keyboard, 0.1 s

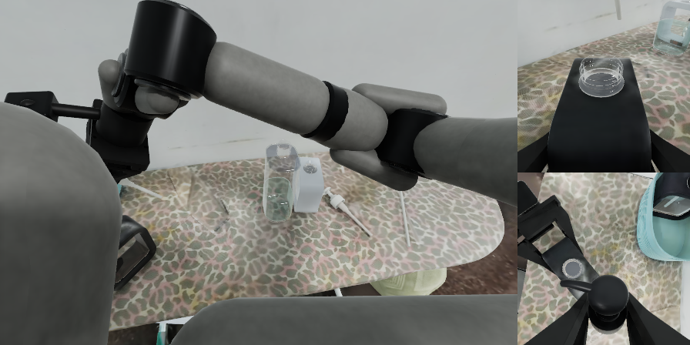R -229 272 263, -58 81 -4, -30 -17 94, 30. L -266 420 203, 51 23 83, 85 2 -52, 50. Base. Camera 509, 0 72 70, 100 0 0

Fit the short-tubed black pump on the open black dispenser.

R> a2 r1 s7 k2 e1 j3 x30 L> x10
